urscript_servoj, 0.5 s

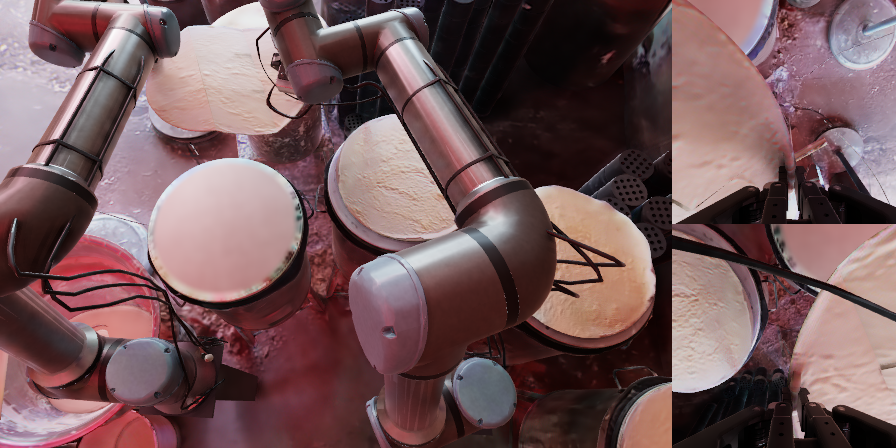R joints 114 -71 76 -109 -99 33, 596 56 1060, 28 -4 -96, 18 98 1, 9. L joints 89 -76 85 -115 -92 9, 660 414 1051, 27 -5 -96, 17 98 0, 10. Camera -31 -34 1775, 39 1 -92, 6 -100 1
servoj([1.9813, -1.2341, 1.3286, -1.9067, -1.7254, 0.5731]) # right
rq_move(228) # right
servoj([1.5466, -1.3324, 1.4818, -2.0004, -1.6136, 0.1519]) # left
rq_move(226) # left

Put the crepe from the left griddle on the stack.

servoj([1.9498, -1.1560, 1.2364, -1.8925, -1.7198, 0.5424]) # right
rq_move(254) # right
servoj([1.5396, -1.2383, 1.3703, -1.9835, -1.6090, 0.1447]) # left
rq_move(255) # left
